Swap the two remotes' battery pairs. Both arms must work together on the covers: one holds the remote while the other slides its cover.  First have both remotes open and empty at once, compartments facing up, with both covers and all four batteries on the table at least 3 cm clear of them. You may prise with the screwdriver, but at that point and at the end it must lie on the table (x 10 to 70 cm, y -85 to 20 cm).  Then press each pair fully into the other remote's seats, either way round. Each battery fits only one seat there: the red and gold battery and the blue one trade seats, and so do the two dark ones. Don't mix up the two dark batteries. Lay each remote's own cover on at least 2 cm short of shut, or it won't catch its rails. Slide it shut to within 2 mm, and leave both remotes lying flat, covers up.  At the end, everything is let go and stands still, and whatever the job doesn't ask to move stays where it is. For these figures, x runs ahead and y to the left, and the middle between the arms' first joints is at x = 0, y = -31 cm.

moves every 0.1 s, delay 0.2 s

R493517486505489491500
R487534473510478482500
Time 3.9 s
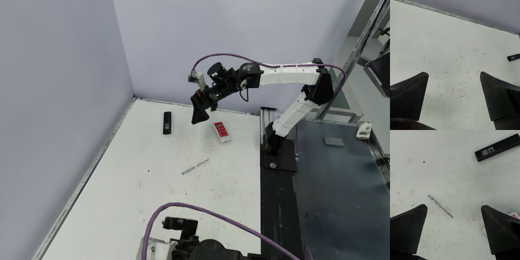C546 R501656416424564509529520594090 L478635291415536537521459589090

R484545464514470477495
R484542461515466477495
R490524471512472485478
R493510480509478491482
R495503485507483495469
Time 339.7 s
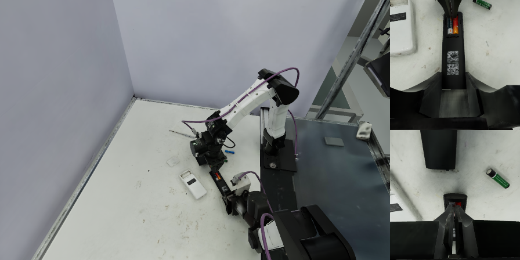C546 R520704382496598518591496541000 L533705356461538584591499542040

R502511501501500496500 L501530479486498497490
R502511501501500496500 L501530478486498497490
R502511501501500496500 L501530478486498497490
R502511501501500496500 L501530478486497497490
R502511501501500496500 L501530478486497497490
R500500500500500500500 L501530478486498497490
R500500500 L500530478486498497490
R500499500 L500530478486498497490
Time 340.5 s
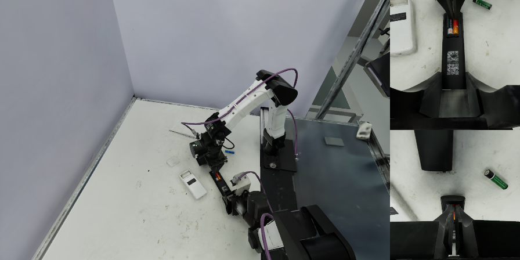C546 R521705383498598518591494541000 L533705356461538584591499542040

R500498500 L501530478486498497490
R500497500 L501530479486498497490
R500496500 L501530479486498497490
R500496500 L501530478486497497490
R500494500 L501530478486497497490
R500494500 L501530478486497497490
R500493499 L500530478486498497490
R500492499 L500530478486498497490
R500491499 L501530478486498497490
R500491499 L501530478486498497490
R498486498499500502500 L501530478486498497490
R495481497498500504500 L501530478486497497490
R493477495497500507500 L501530478486498497490
R490472494496500509500 L501530478486498497490
R488474493496500509500 L501530478486498497490
R490479494497500508500 L501530478486497497490
R491484495497500506500 L500530478486497497490
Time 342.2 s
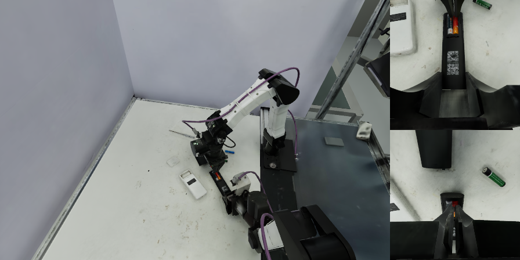C546 R521702382495598517591498541000 L533705356461538584591499542040

R491485495498500505500 L500530478486498497490
R491485496498500505500 L500530478486498497490
R491485496498500505500 L501530478486498497490
R491485496498500505500 L501530479486498497490
R491485496497500505500 L501530478486498497490
R491485496498500505500 L501530478486497497490
R491486496498500505500 L501530478486497497490
R493489496498500504500 L500530478486497497490
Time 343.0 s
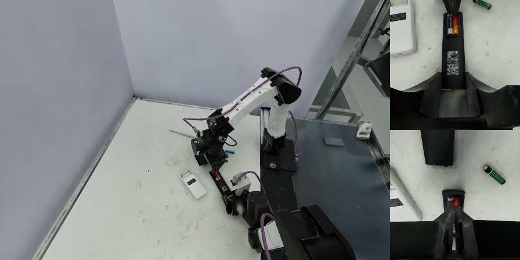C546 R520701382494598517591499541000 L533705356461538584591499542040

R494490497498500504500 L500530478486498497490
R494490497498500504500 L501530478486498497490
R494490497498500504500 L501530478486498497490
R494490497498500504500 L501530478486498497490
R494490497498500504500 L501530478486498497490
R494491497498500503500 L501530478486498497490
R495494497 L501530478486498497490
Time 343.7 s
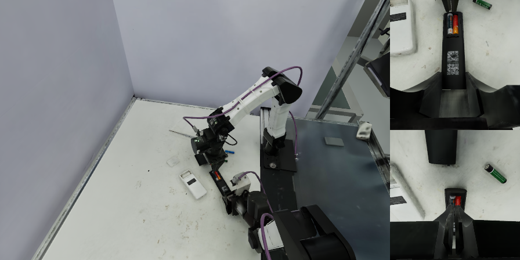C546 R520699382492598516591500541000 L533705356461538584591499542040

R497497498 L501530478486497497490
L501530478486497497490
R501503500500500499500 L500530478486498497490
R502506500501500498500 L500530478486498497490
R502507500 L501530478486498497490
R503510501501500496500 L501530479486498497490
R504513501502500495500 L501530479486498497490
R504513501502500495500 L501530478486497497490
R505516502502500494500 L501530478486497497490
R505518502502500493500 L501530478486497497490
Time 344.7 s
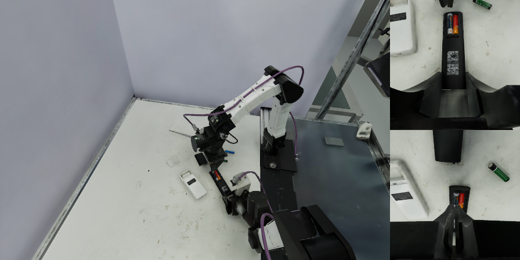C546 R519698381491598516591502541000 L533705356461538584591499542040

R506517502502500493500 L500530478486498497490
R506518502502500493500 L500530478486498497490
R506518502502500493500 L501530478486498497490
R506517502502500493500 L501530479486498497490
R506518502502500493500 L501530479486498497490
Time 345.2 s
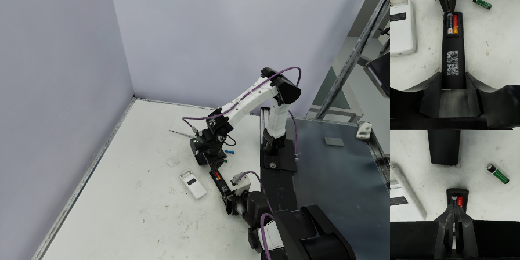C546 R519701382494598517591499541000 L533705356461538584591499542040

R507518502502500493500 L501530478486497497490
R506517502502500493500 L501530478486497497490
R506515502502500494500 L500530478486498497490
R505513502502500495500 L500530478486498497490
R504510501501500496500 L501530478486498497490
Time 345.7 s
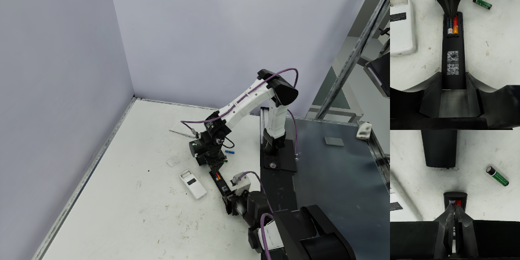C546 R520704382498598518591494541000 L533705356461538584591499542040

R504510501501500496500 L501530479486498497490
R504510501501500496500 L501530479486498497490
R504510501501500496500 L501530478486497497490
R504510501501500496500 L501530478486497497490
R504510501501500496500 L501530478486498497490
R504509501501500496500 L500530478486498497490
R500500500500500500500 L500530478486498497490
R500500500500500500500 L501530478486498497490
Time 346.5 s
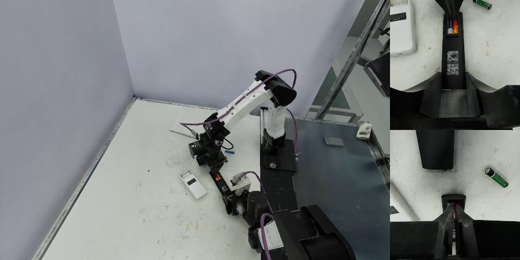C546 R521705382500598519591492541000 L533705356461538584591499542040

L501530478486498497490
L501530479486498497490
R498495499499500503500 L501530478486498497490
R495490498497500506500 L501530478486498497490
R493486498496500509500 L501530478486497497490
R491481497495500512500 L501530478486497497490
R492483497496500510500 L501530478486498497490
R496489499497500507500 L500530478486498497490
R499496500498500503500 L501530478486498497490
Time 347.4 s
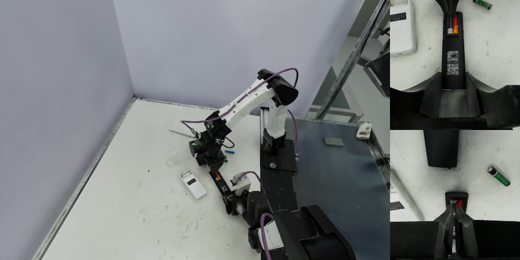C546 R519701381493598516591500541000 L533705356461538584591499542040

L501530478486498497490
L501530479486498497490
L501530478486498497490
L501530478486497497490
L501530478486497497490
R501498500 L501530478486497497490
R500498499 L500530478486498497490
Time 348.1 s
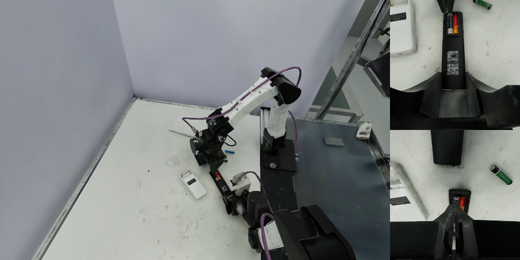C546 R519701381491598516591502541000 L533705356461538584591499542040

L500530478486498497490
L501530478486498497490
L501530478486498497490
R502503500500500499500 L501530479486498497490
R503506500501500498500 L501530478486497497490
R503507500 L501530478486498497490
R503509501501500496500 L500530478486498497490
